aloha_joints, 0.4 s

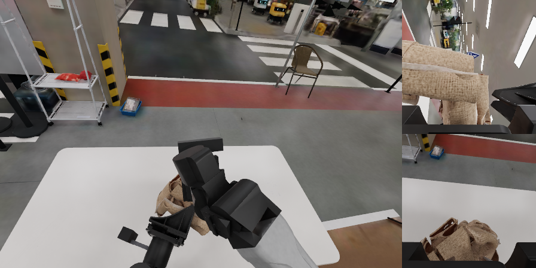R joints 35 103 119 -60 30 19, 397 -62 314, 79 -6 -61, 1 -99 11, 40. L joints -39 93 35 69 -13 -83, 356 -44 250, 89 -42 18, -20 0 98, 36. Camera 147 23 750, 71 -19 -68, -15 -98 12
[-0.687, 1.629, 0.613, 1.200, -0.234, -1.442, 0.49, 0.606, 1.806, 2.079, -1.056, 0.516, 0.323, 0.55]

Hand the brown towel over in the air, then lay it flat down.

[-0.674, 1.630, 0.610, 1.218, -0.215, -1.448, 0.00, 0.441, 1.551, 1.918, -1.058, 0.151, 0.066, 0.55]
